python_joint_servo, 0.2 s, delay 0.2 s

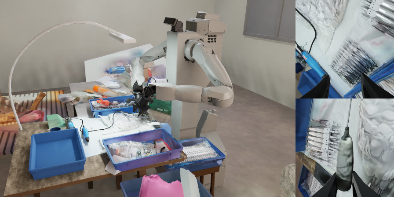R joints -49 -47 88 115 -117 -19 -30, 406 44 97, 16 65 -74, 30 -75 -59, 20. L joints 13 65 -29 -119 -31 -18 57, 487 239 191, 31 -41 -85, -47 72 -52, 42. Camera 956 1765 876, -32 -88 -34, -94 34 0
right.servo_j([-0.854, -0.819, 1.533, 2.006, -2.048, -0.336, -0.526])
right.gripper.move(0.020)
left.servo_j([0.228, 1.138, -0.514, -2.074, -0.540, -0.311, 0.999])
left.gripper.move(0.042)

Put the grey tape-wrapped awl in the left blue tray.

right.servo_j([-0.908, -0.722, 1.517, 1.832, -1.823, -0.494, -0.153])
right.gripper.move(0.000)
left.servo_j([0.229, 1.079, -0.552, -2.101, -0.744, -0.374, 0.875])
left.gripper.move(0.043)
